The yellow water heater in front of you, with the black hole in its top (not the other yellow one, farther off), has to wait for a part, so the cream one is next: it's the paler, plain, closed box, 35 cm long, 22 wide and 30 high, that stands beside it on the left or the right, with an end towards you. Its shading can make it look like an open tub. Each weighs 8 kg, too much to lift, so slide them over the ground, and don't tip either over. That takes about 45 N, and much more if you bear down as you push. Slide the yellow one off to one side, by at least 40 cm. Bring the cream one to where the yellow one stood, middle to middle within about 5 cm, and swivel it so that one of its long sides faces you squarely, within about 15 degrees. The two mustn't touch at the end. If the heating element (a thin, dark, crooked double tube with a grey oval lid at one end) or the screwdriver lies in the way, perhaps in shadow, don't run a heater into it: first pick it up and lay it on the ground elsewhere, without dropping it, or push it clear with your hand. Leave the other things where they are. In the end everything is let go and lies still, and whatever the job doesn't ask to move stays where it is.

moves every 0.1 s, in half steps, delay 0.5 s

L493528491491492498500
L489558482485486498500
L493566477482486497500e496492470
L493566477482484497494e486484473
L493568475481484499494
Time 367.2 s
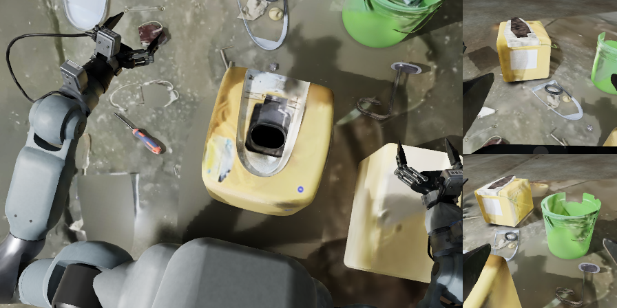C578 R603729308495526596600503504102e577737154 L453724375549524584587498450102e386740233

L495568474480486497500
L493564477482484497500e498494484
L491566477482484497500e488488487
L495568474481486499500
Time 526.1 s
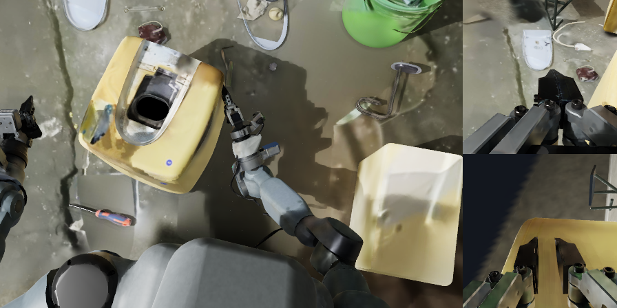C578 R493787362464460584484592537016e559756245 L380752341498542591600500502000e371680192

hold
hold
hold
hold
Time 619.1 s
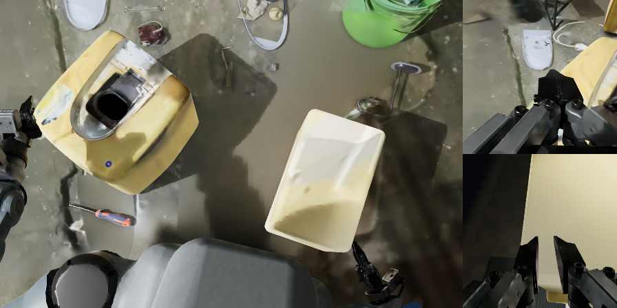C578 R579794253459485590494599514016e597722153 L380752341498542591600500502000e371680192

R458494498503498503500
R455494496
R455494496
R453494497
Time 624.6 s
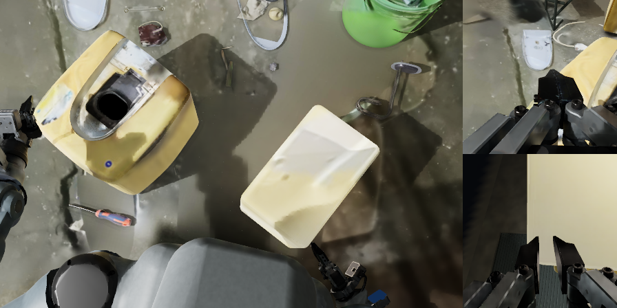C578 R552792252446478581488597519015e591728152 L380752341498542591600500502000e371680192

R500500500500500500500
R512500497
R512502499
R511504501
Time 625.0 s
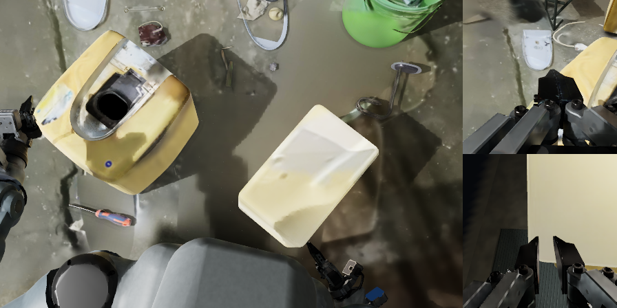C578 R549792253443477579487597519015e591728153 L380752341498542591600500502000e371680192

R509502502
R509502502
R508502500
R506502500
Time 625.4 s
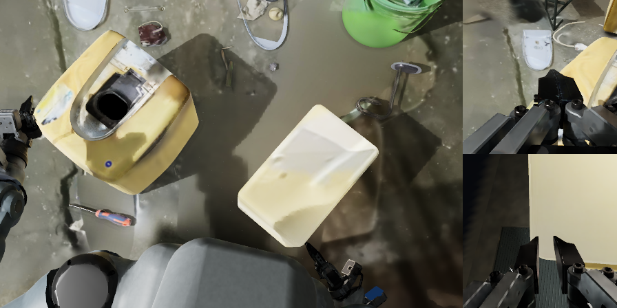C578 R549792252443477579487597519015e591728153 L380752341498542591600500502000e371680192

R504500501
R505500503
R510500497
R514500492
R512510497
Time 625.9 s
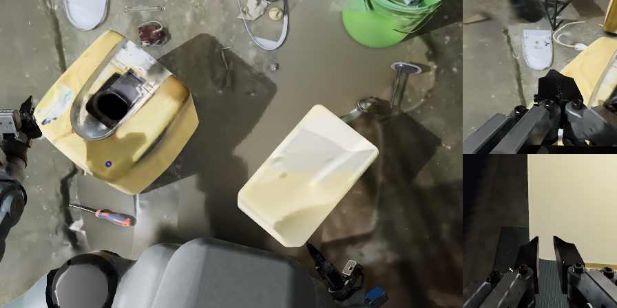C578 R549792252443477579487597519015e592728154 L380752341498542591600500502000e371680192

R505520505496502499500
R493514512
R487504514
R486494510502500501500
R487490506
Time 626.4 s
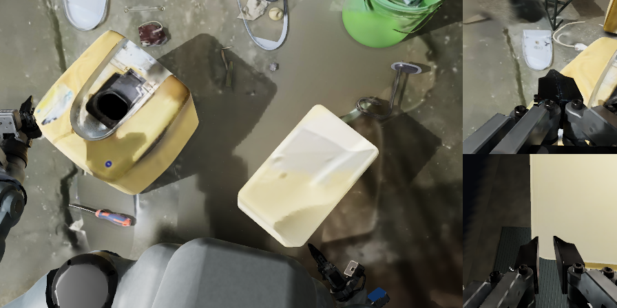C578 R551792251443477579487597519015e592728154 L380752341498542591600500502000e371680192

R490492503502498501500
R490490503
R488490503
R487490504505498503500
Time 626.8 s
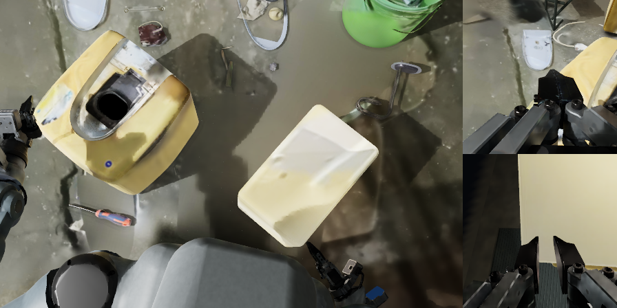C578 R550794253443479579487598517015e591729154 L380752341498542591600500502000e371680192

R483490505505496503500
R481490506505496503500e507506510
R479490506503496503500
R479490506503494503500
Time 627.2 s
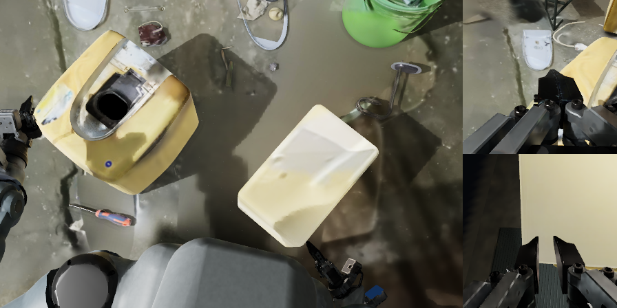C578 R549794253443479579487598517015e591729154 L380752341498542591600500502000e371680192

R477490507505494505500
R477490509505494505500
R476490509505494503500
R476490509505494503500
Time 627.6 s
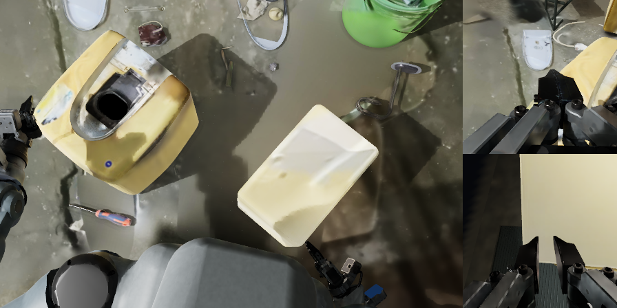C578 R549794253442478578487597518015e592730155 L380752341498542591600500502000e371680192

R476490509505494505500
R476490509505494505500
R476490509505494503500
R476490511503494503500
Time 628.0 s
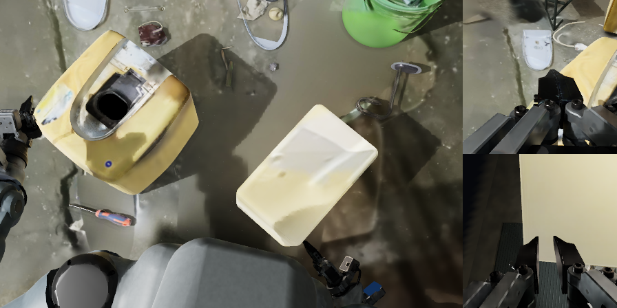C578 R547794254440476576485597519015e593731157 L380752341498542591600500502000e371680192

R478490510503496503500
R478490510
R476490511e503508512
R472490512503496503500e506508513
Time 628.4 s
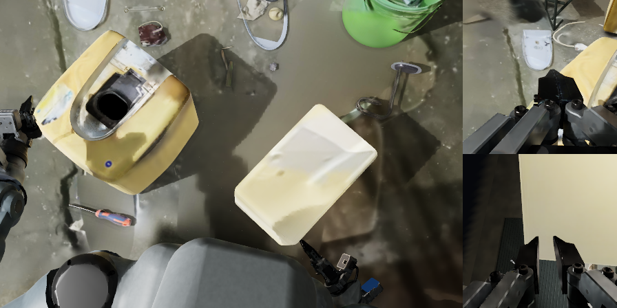C578 R545794254437475574484597520015e593732158 L380752341498542591600500502000e371680192

R474490512503494503500
R476490511
R478490510
R476490511
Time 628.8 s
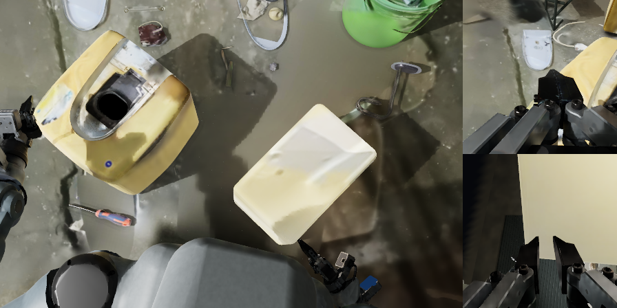C578 R544793254437474573483597520015e593733159 L380752341498542591600500502000e371680192

R474490512502496501500
R473490514
R475490513505496503500
R475490513505496503500
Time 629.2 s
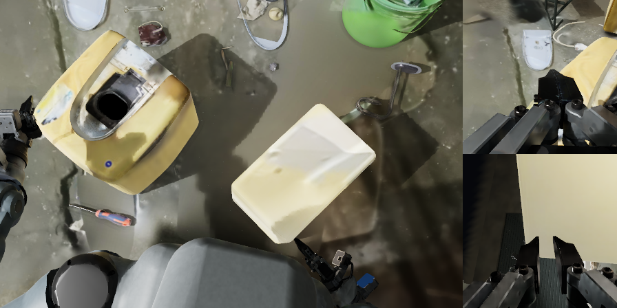C578 R542793255435474572482596519014e594733160 L380752341498542591600500502000e371680192

R500500500500500500500
R500500500
R497498503
hold
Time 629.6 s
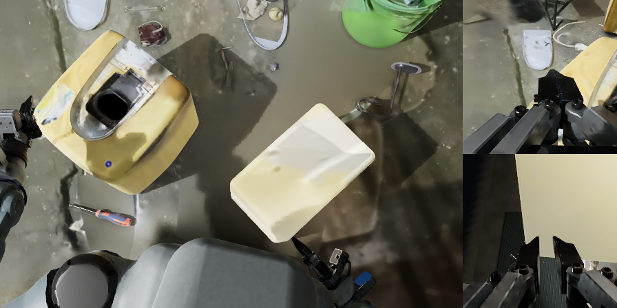C578 R540793256434474571482597519014e594733161 L380752341498542591600500502000e371680192

hold
hold
hold
R494494508502498501500
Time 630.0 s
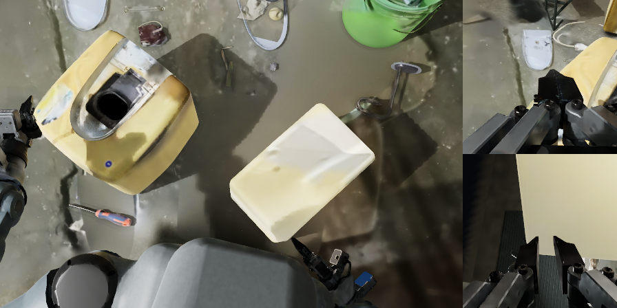C578 R540793255434474570482597519015e594733161 L380752341498542591600500502000e371680192

R489488513503496503500
R491488513503498503500
R491486513505498503500
R491484513505500503500
R490482515505500503500
R490482515505500505500
R490482515507500504500
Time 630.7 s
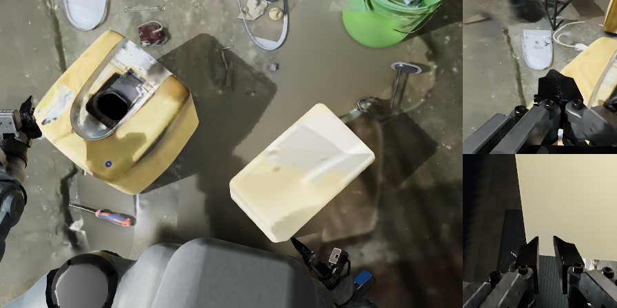C578 R539793256433474570482597519015e595733161 L380752341498542591600500502000e371680192

R488484516507500504500
R488484516505500505500e504508513
R488484516505500505500e506508513
R488486516505498503500
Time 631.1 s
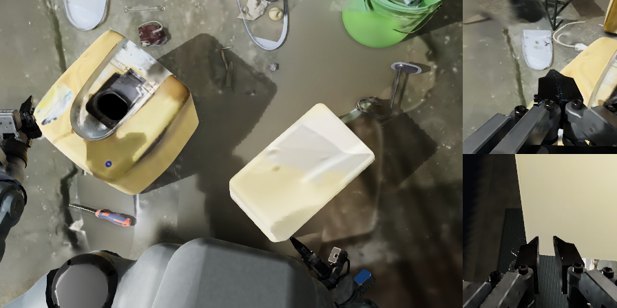C578 R539793256433474569481596519015e595734162 L380752341498542591600500502000e371680192

R488486516505498503500
R486486516505498505500
R486486516507498504500
R484486517507500504500
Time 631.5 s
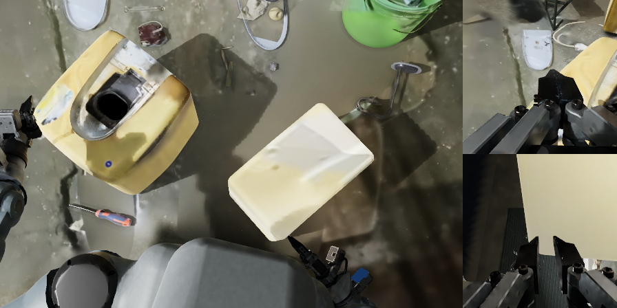C578 R537793256433472569480596520015e595735163 L380752341498542591600500502000e371680192

R484486517505500505500
R500500500500500500500
R500500500
R510498497
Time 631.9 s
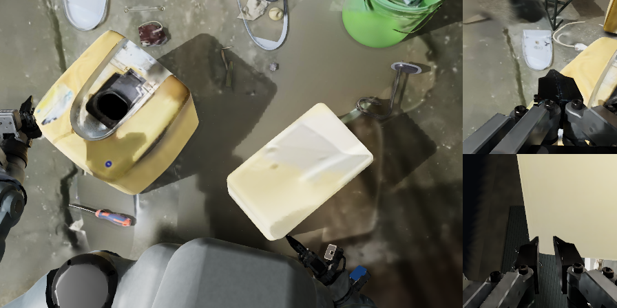C578 R536792257432471567479596520015e595735164 L380752341498542591600500502000e371680192

R510498497
R508500498
R504502499
R504502499
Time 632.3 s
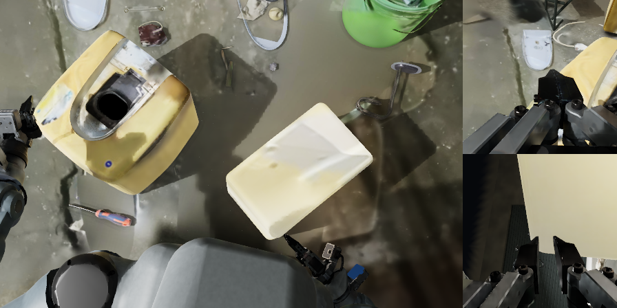C578 R535792257432470567478595521015e594736164 L380752341498542591600500502000e371680192

hold
hold
hold
R500492506503498503500
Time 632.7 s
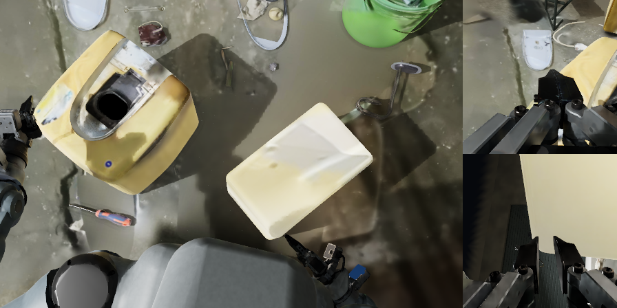C578 R536792257432470567478595521015e595736164 L380752341498542591600500502000e371680192

R495486512505496505500
R493488512505496503500
R494492508
R494492508502500501500
R494490508
R492490509
R491490511
R487490512e505504511
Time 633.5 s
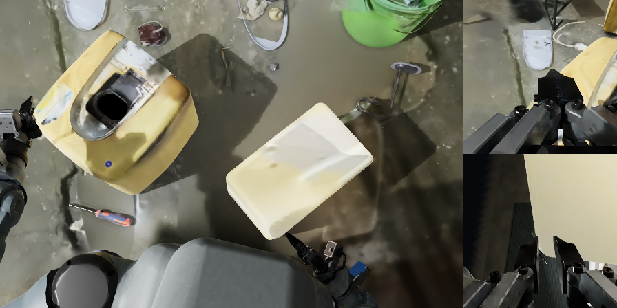C578 R536791258431468565476595522015e595736166 L380752341498542591600500502000e371680192

R485490513504498501500e506504513
R483488513
R481488514
R480488516
R478488517
R476488517
R476488517505498503500
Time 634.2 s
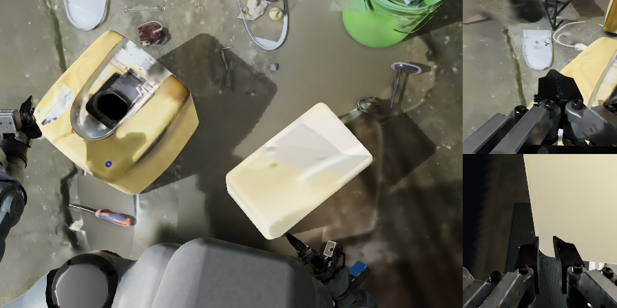C578 R535791258431468565476595522015e596736166 L380752341498542591600500502000e371680192

R476486517
R500500500500500500500
R500500500
R507500496
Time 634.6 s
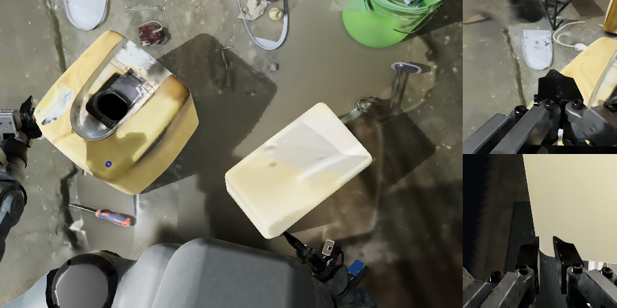C578 R534791259431468565477595522014e596737167 L380752341498542591600500502000e371680192

R507500496
R506500498
hold
hold
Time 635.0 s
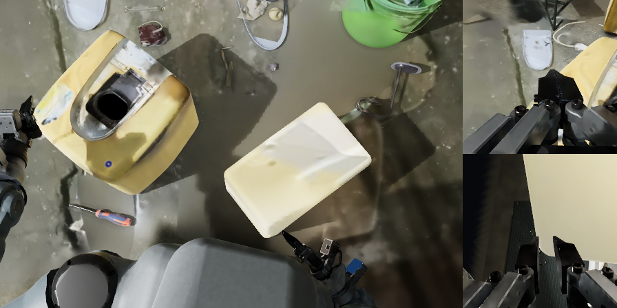C578 R533790259431468564476595522015e596737167 L380752341498542591600500502000e371680192

hold
hold
R503500495
R507500490
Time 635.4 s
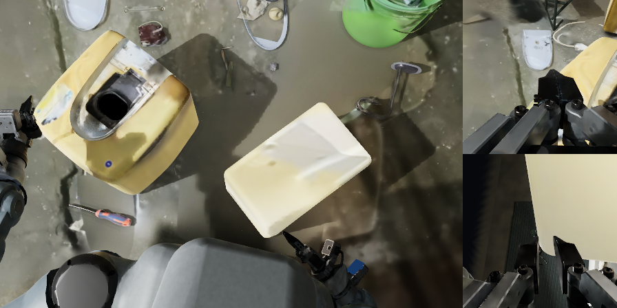C578 R534790259431468565476595522015e596737167 L380752341498542591600500502000e371680192

R496510487499498498500
R484520488496496495500
R479514500
R482504511
R487492514503500503500
R491484513505500505500
R495486510
R495490510
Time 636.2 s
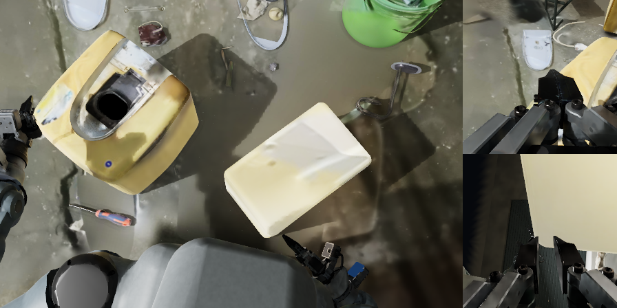C578 R534792257429470564478595520015e596736166 L380752341498542591600500502000e371680192

R495488510505500503500
R493486512
R491486513e507502510
R491486513e508502512
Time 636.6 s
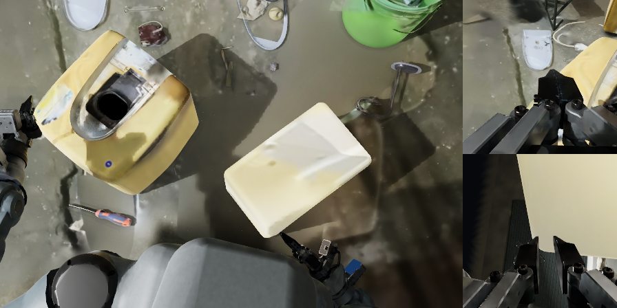C578 R532792259430469564477595521015e596737167 L380752341498542591600500502000e371680192

R487486514
R486486516
R484486517
R482486518505498503500
R480484518
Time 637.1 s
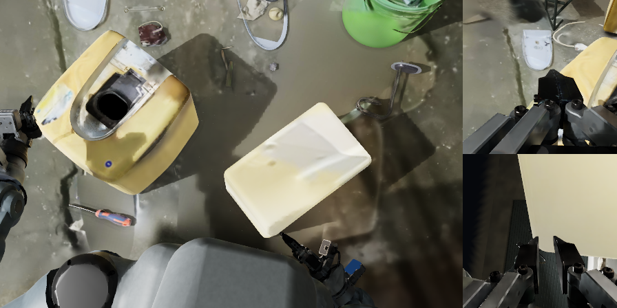C578 R532792259430468564477595521015e596737168 L380752341498542591600500502000e371680192

R479484521
R479484521505498503500
R477484521
R479484521505498503500
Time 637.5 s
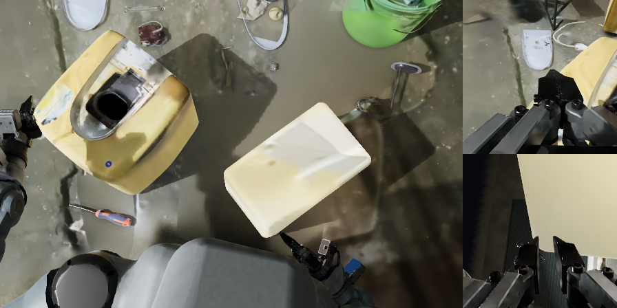C578 R532792259429469564477595521015e597737168 L380752341498542591600500502000e371680192

R479484521
R479484521505498503500
R479484521505496505500e501510518
R479484521505498505500e500512521
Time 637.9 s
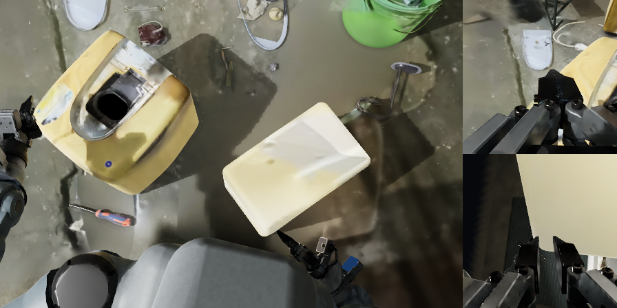C578 R530791260429468563476595521014e597738169 L380752341498542591600500502000e371680192

R481486520505498505500
R485486519505498503500
R483486520505498503500
R481486520505498505500
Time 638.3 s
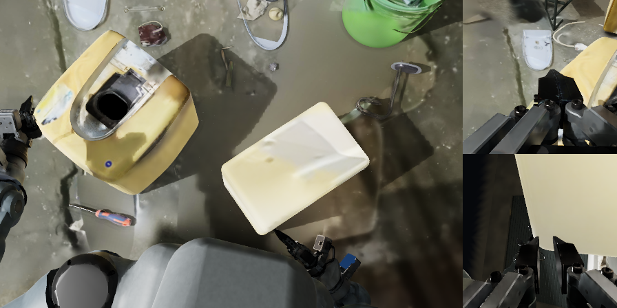C578 R528791261428468561476595521014e596738170 L380752341498542591600500502000e371680192

R479486521505498505500
R481488520505498505500
R483488520505500505500
R481488522505500505500
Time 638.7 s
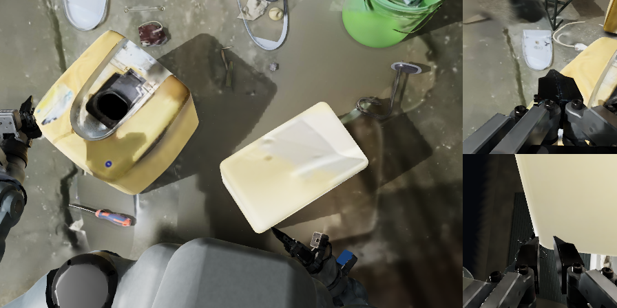C578 R526791262427467560474594521014e597740172 L380752341498542591600500502000e371680192

R481488522
R481488522504498501500
R483486520
R483486521504498501500
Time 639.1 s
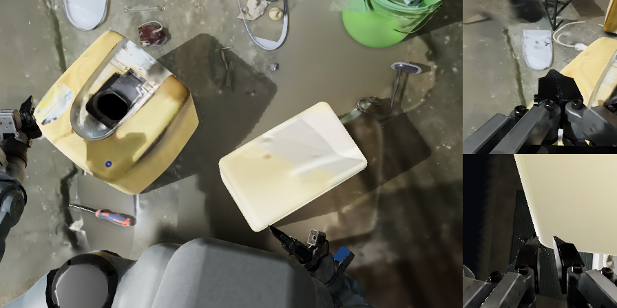C578 R524791263426465558472594522014e596741174 L380752341498542591600500502000e371680192

R483486521e501508518
R481486522505498503500
R483486521
R483486521
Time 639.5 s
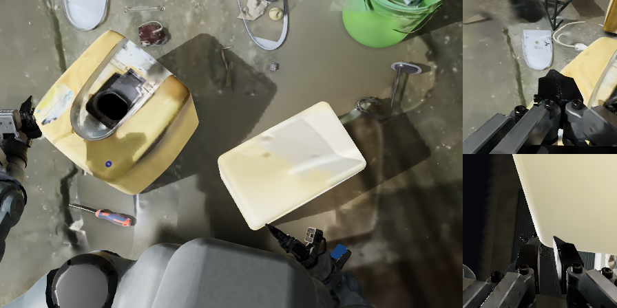C578 R522791264426464557471593522014e595742175 L380752341498542591600500502000e371680192

R500500500500500500500
R500500500
hold
hold
